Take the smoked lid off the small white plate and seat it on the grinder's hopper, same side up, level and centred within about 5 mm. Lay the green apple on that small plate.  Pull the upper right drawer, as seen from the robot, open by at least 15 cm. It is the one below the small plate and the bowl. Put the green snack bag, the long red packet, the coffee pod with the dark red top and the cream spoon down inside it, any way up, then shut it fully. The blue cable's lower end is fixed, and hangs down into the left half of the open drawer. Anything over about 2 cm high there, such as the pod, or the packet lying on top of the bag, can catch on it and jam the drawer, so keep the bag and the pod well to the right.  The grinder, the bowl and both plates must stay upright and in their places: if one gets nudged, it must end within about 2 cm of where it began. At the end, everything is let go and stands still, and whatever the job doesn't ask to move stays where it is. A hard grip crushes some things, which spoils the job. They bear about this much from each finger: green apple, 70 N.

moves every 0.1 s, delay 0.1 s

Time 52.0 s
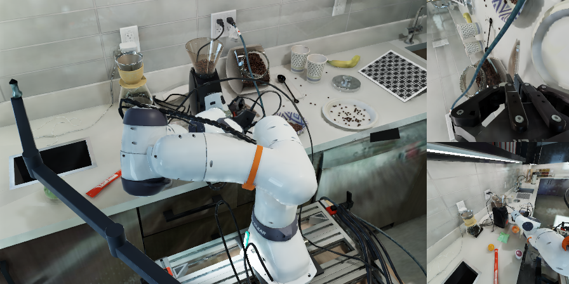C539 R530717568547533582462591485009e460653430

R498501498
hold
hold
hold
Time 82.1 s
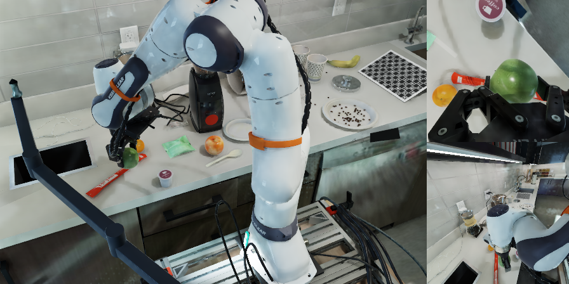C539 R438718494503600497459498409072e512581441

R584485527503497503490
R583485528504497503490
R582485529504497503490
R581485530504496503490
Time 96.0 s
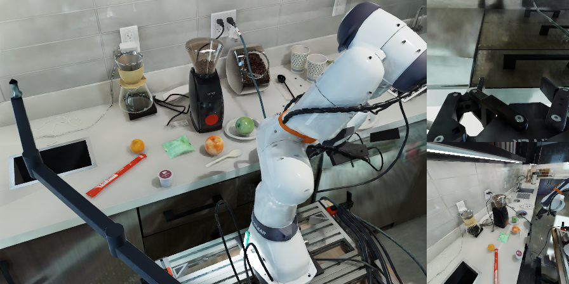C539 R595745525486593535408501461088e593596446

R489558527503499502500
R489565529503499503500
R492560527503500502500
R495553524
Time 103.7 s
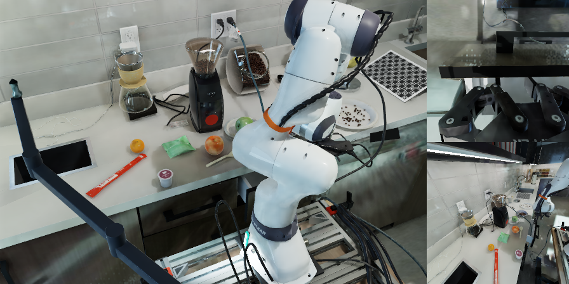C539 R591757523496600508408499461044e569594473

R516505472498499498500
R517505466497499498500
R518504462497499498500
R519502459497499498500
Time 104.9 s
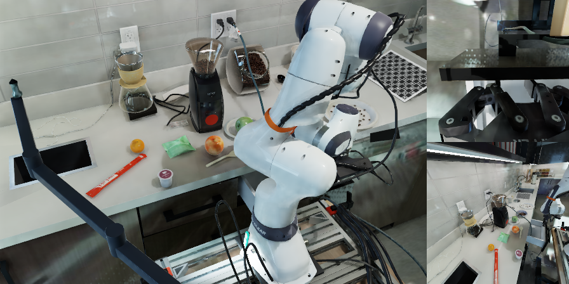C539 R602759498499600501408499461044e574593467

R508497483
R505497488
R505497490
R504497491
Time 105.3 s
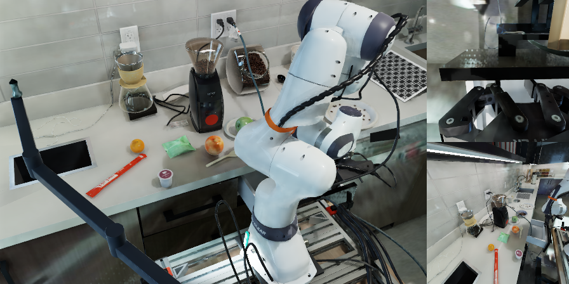C539 R603759496499600500408499461044e575592466

R504497491
R504497493
R502497496
R501497499
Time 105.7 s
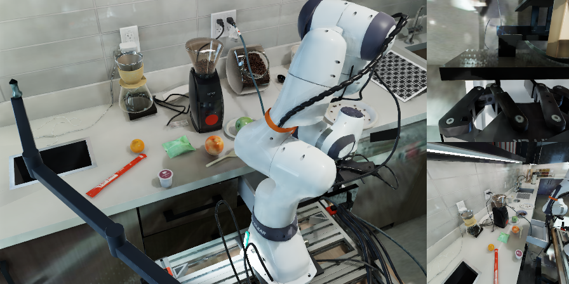C539 R604759494499600499408499461044e575592466

R500498501
R500499502
R500500502
R500501502
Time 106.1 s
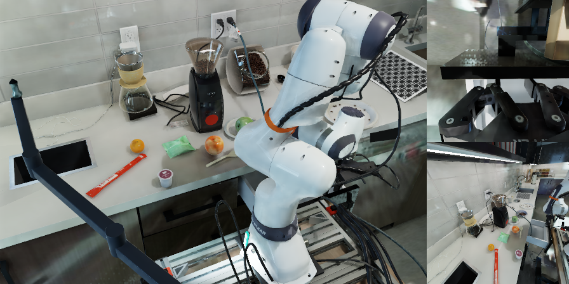C539 R604758494500600500408499461044e573590465

R500501502
R500501502
R500501502
R500501502
R500501502
R498493508
R496486513
R490467523498504499507
R483449530496508499507
R475434531491517498532
R470425529488525497528
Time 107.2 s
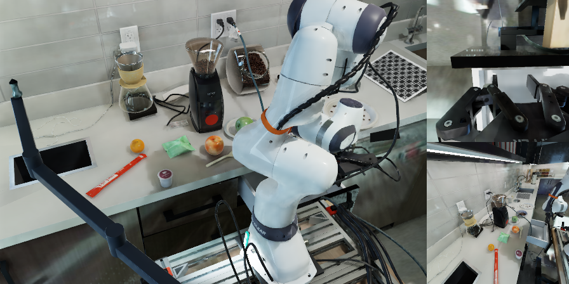C539 R603748499502600496406500466055e565585461

R457432520490529496533
R448441511493530495524
R432458504500527494516
R420470498504524494507
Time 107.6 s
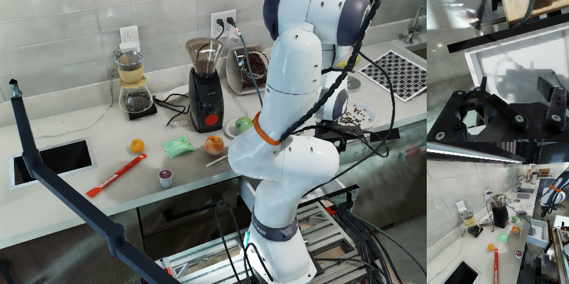C539 R588729507505599489400505495088e551577446

R411478494508522494500
R407480494509521494500
R407480496511520494500
R409480498512520494500
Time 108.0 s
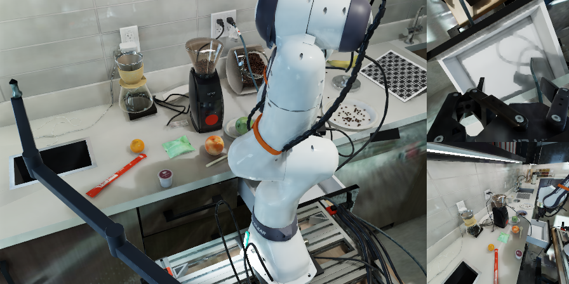C539 R564725506509599494401510513088e546574434

R411481499512520493500
R412482501512520493500
R414485505512521493500
R415488509510523493500
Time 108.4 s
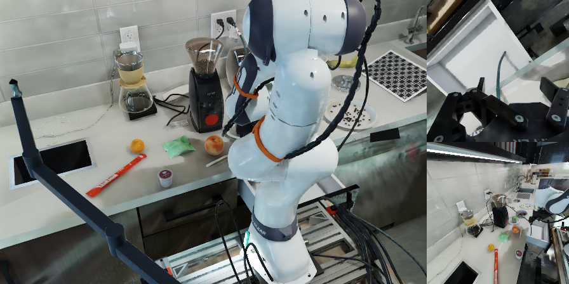C539 R537720507516599504406514533088e540573424

R417494516508525494500
R418497524507527494500
R417504534505528494500
R416511541503529495500
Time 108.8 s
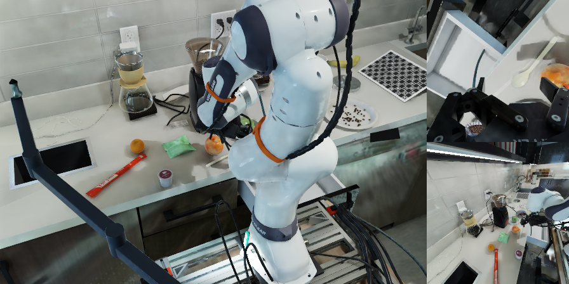C539 R515716512524596512418514556088e534574428

R415517546502531495500
R415521549501532496500
R417524548500531496500
R418525545500529496500
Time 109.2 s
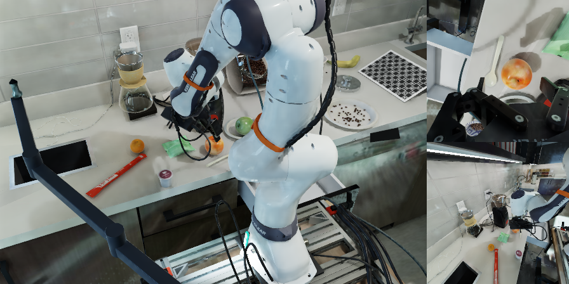C539 R493717524531595510438512578088e529578447

R428523538500525496500
R438521532500522496500
R454518524500517496500
R467515517500512496500
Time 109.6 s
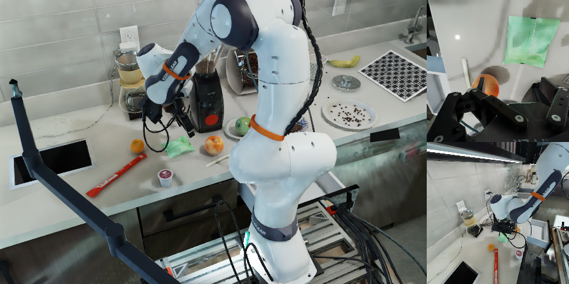C539 R475721534533594504457512589088e524586465

R479511510500508496500
R486508505500505496500
R490506501500503497500
R492505500500502497500
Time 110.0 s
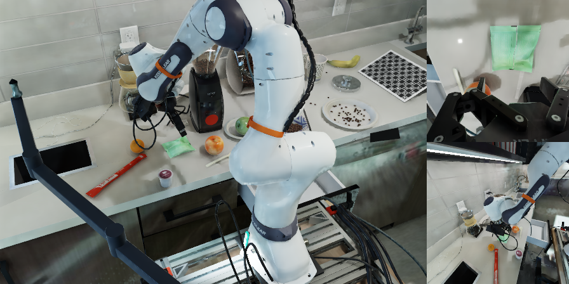C539 R472722537534594502461512591088e521590471

R493505498499502497500
R493505498499502497500
R493505498
R494504499
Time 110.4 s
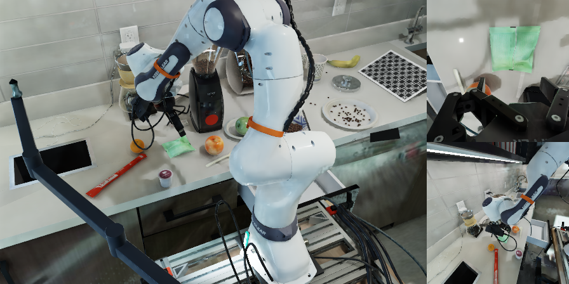C539 R471723537536593501463513592088e520591472

R497503501
hold
hold
R502499500
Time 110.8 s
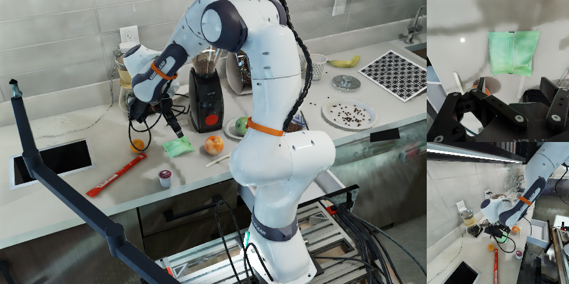C539 R470724537537593501464514592088e519592473

R501498499
R501498498
R501498498
R501498498
R501498498
R501498498
R501498498
R500508499
R500517499500498500500
R499530499
R497541499500498501500
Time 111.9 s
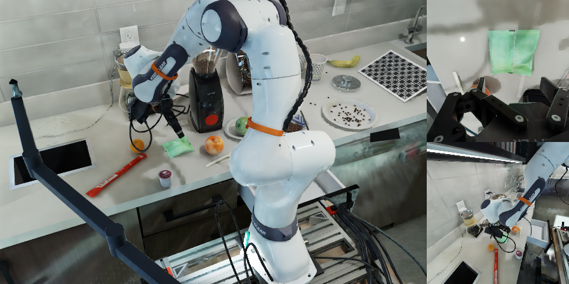C539 R471726537538592501463514592088e518593474

R495542500
R494538501
R495531502
R494526503
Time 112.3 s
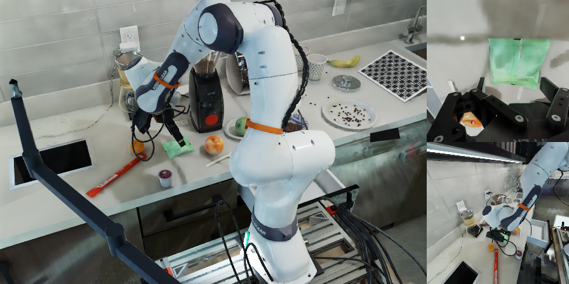C539 R471735535539592501461515591088e517596477

R495519502
R496514500
R497511499503500503500
R498510499504499503500
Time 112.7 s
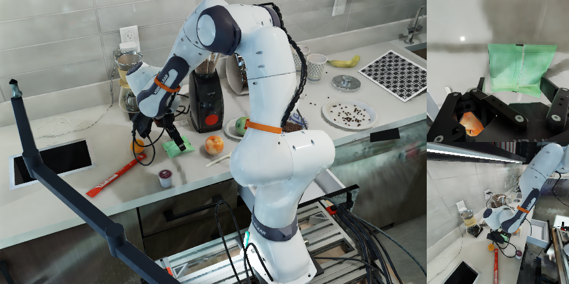C539 R471738535538592501461515591088e516598479

R499510499506498504500
R499509499507498505500
R500508498508498505500
R502507496508498505500
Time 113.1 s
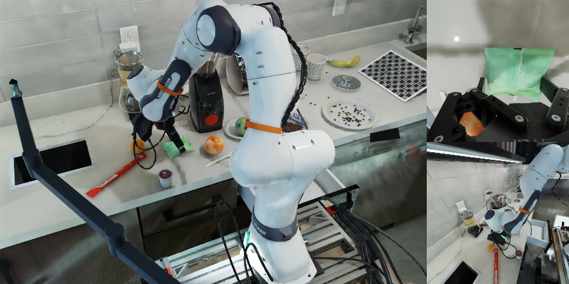C539 R470740536536593507459509591088e516597478

R502507495507498505500
R502505496506498505500
R502502497505499504500
R501501498503500503500
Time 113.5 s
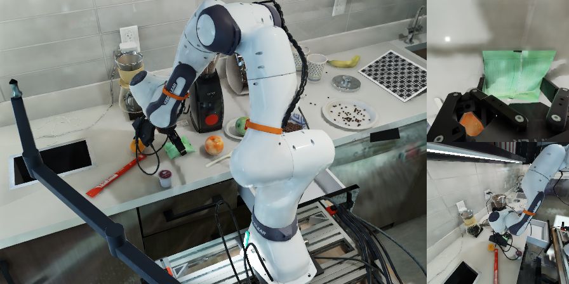C539 R471742535533594513456503590088e516596477

R501500498502500502500
R499500498
R499500499502500502500
hold
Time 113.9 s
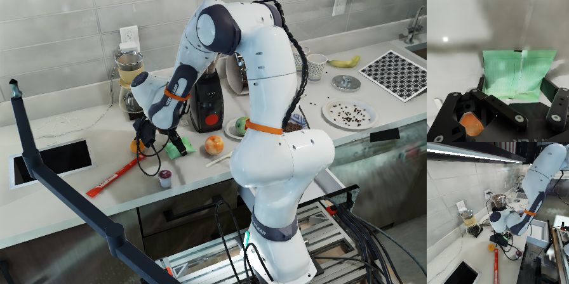C539 R471742535532594514456502590088e516596476

hold
hold
hold
hold
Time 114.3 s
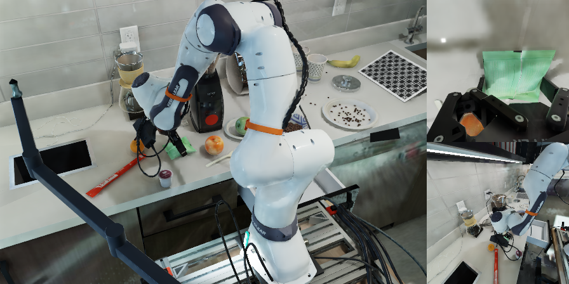C539 R471742535531594515456500590088e516595476

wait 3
R499504500
R499507501
R499507501
R499506500
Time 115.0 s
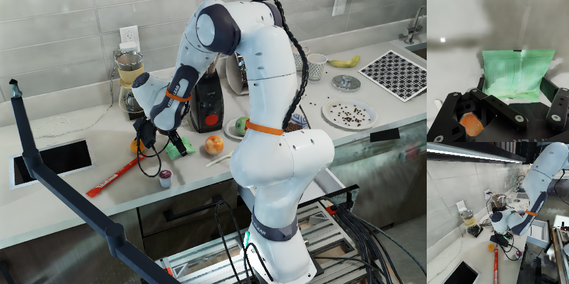C539 R471742535531594515456500590088e516595475

R498506500
R498506500
R498506500
R498506500
R498506500
R498505501
R498504501
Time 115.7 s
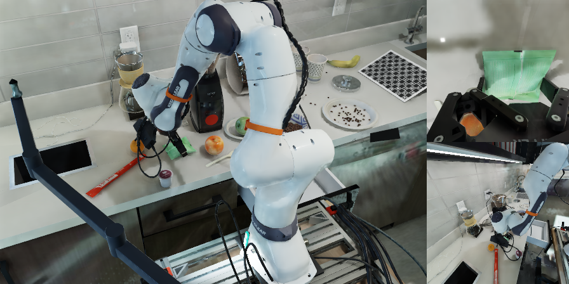C539 R471742535531594515456500590088e516595476

R498504501
R498504501
R498504501
R498504501
R498504501
R498504501
R498504501
R498504501
R498502502499500501500
R498500503499499502500
R499500504498499504500
R499499505497498506500
R500499504495498508500
R503500502493499510500
R504501499492499512500
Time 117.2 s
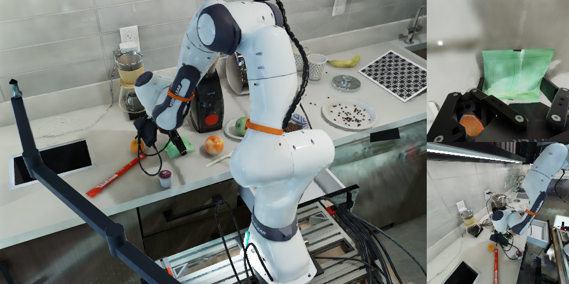C539 R470742537526596515455498589088e518595476

R504501497491500512500
R505501496491500512500
R505501495491499512500
R505502494493499509500
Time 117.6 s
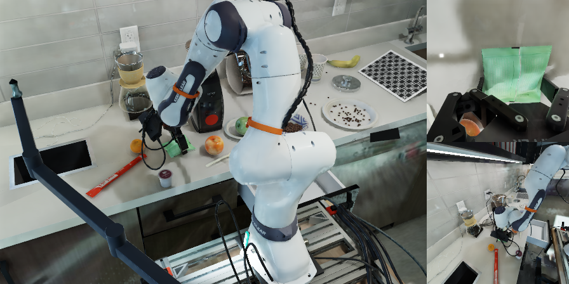C539 R470743538514599509455498590088e522595478

R505503493495499506500
R503503493496499503500
R503503492496499502500
R503503492496499502500
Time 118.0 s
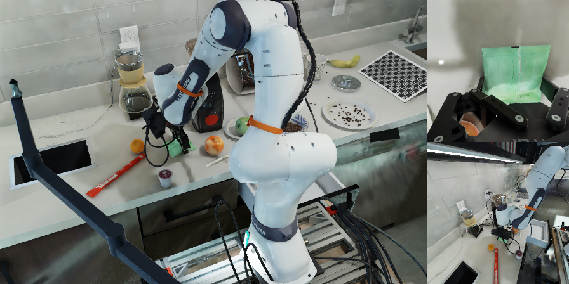C539 R471743538511599508455498589088e525595478

R503503492496499502500
R503503492496500502500
R503503492496500502500
R503503492496500502500
R503503492496500501500
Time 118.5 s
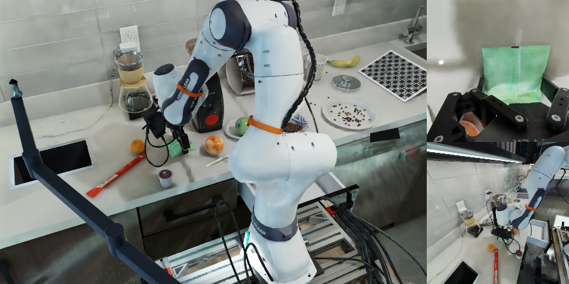C539 R471743538510599507455498589088e525595479

R503502492497499501500
R502502493
R502502495
R502502495
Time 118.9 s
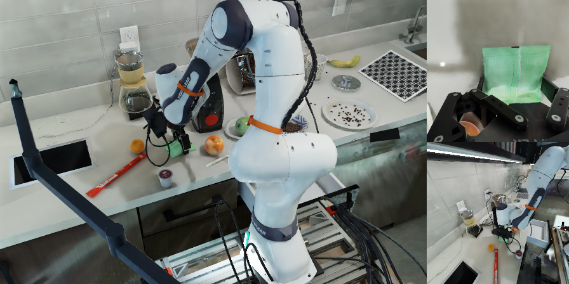C539 R471743537509599506455499589088e526594479

R502502495
R502502495
R502502495
R502502495
R502502495
R502502495
R502502495
R502502495
R501503497498500499500
R501504498
R501504498
R501504498
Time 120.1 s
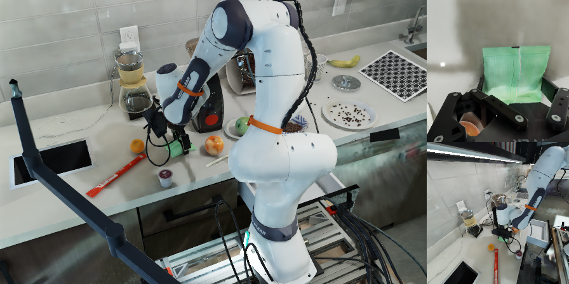C539 R471743537509599505454499589088e526594479

R501504498
R501504498
R501504498498501499478
R501504498498501499478
R501505499498500499480
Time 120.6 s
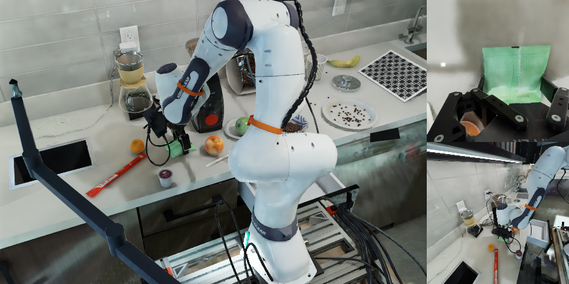C539 R471743537509599505455500589085e526594479

R500505499498500499481
R500505499499500499481
R500505500499500499481
R500505500
